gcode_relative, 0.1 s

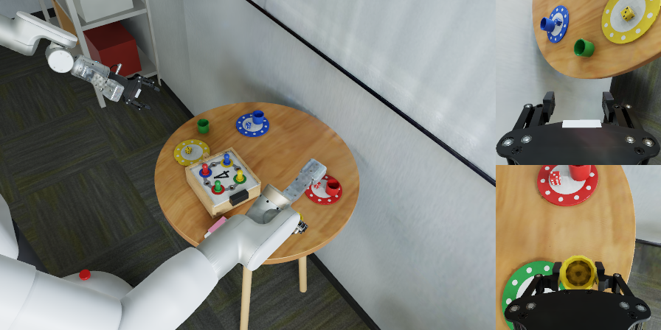R 627 -198 60, 53 23 -82, 29 -95 -7, 37. L 466 325 139, 74 -20 -64, -67 -20 -71, 52. Camera 223 -614 911, 35 56 -75, 86 -51 2

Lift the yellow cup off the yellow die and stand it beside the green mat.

T1 G91 G1 X3.5 Y-3.4 Z-3.1 A-1.3 B0.6 C-0.3 S24.0
T2 G91 G1 X0.7 Y0.3 Z1.3 A0.2 B-0.2 C-0.1 S53.4
